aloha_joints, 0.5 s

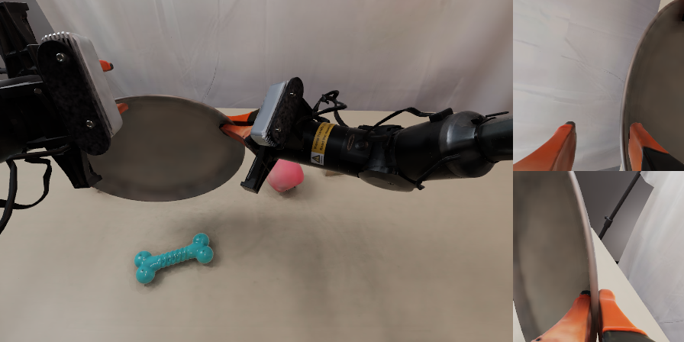R joints 31 99 -47 -44 -48 4, 334 25 235, 47 87 -16, 83 -37 43, 5. L joints -39 57 -38 76 31 -12, 281 156 324, 92 -26 -29, -35 -19 -92, 34. Camera -16 -11 499, 70 -1 -71, 1 -100 2
[-0.689, 0.987, -0.655, 1.335, 0.533, -0.207, 0.34, 0.547, 1.726, -0.817, -0.760, -0.844, 0.071, 0.05]

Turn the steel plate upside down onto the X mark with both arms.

[-0.582, 0.839, -0.681, 0.975, 0.637, 0.127, 0.40, 0.620, 1.772, -0.884, -0.648, -0.708, -0.267, 0.00]
